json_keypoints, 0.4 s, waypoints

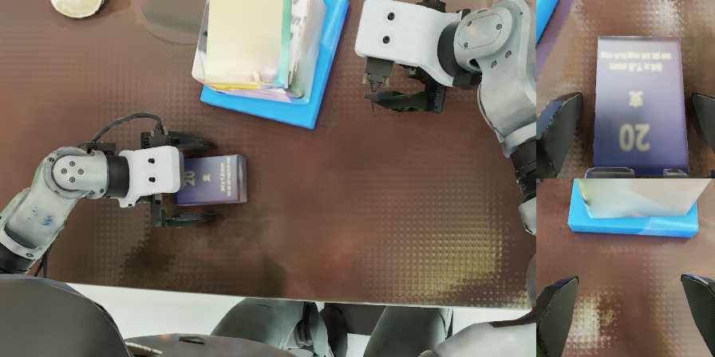R 329 -117 91, 12 68 -73, 99 -17 0, 70. L 204 107 16, 6 -65 -76, -100 -10 1, 81. Camera 149 -198 721, 8 30 -95, 7 -95 -30
{"right": {"points": [315.2, -197.9, 178.6, 284.7, -109.1, 91.3, 373.7, -124.2, 91.6]}, "left": {"points": [197.4, 185.7, 107.2, 154.1, 102.5, 17.0, 254.2, 112.4, 16.0]}}

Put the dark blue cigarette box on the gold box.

{"right": {"points": [315.2, -197.7, 178.7, 285.3, -109.1, 91.2, 373.2, -124.0, 91.6]}, "left": {"points": [196.5, 184.0, 105.4, 156.3, 101.3, 15.0, 250.1, 110.4, 14.0]}}
